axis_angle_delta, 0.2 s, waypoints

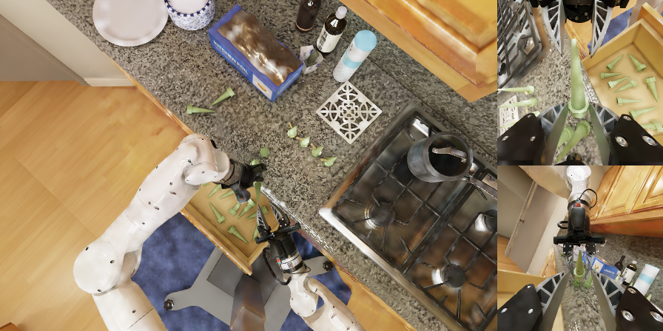R 422 201 96, 56 82 11, 72 -55 43, 38. L 478 261 75, 15 -48 -87, -72 55 -43, 30. Camera 397 250 952, 13 7 -99, 51 -86 0

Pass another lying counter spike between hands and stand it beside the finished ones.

right position: 0.0 -0.1 -0.1; rotation: -0.17 -0.63 0.76 0.3; gripper: 3.9
left position: -0.1 -0.5 0.0; rotation: -0.08 -0.36 -0.93 0.4; gripper: 0.0
